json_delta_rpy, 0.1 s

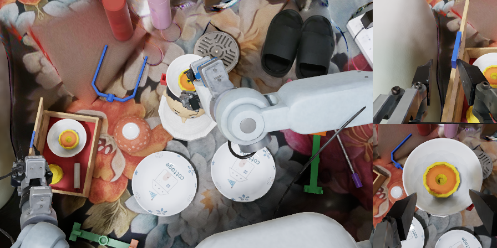R 423 -34 366, 48 13 -87, 26 -97 -1, 63. L 404 396 234, 83 14 -54, -10 -91 -40, 29. Camera 118 64 1436, 21 -5 -98, -24 -97 0

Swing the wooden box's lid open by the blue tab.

{"right": {"grip": 0.63}, "left": {"position": {"x": 4.4, "y": 12.0, "z": 0.9}, "rotation": {"roll": -2.8, "pitch": -0.3, "yaw": 2.6}, "grip": 0.30}}
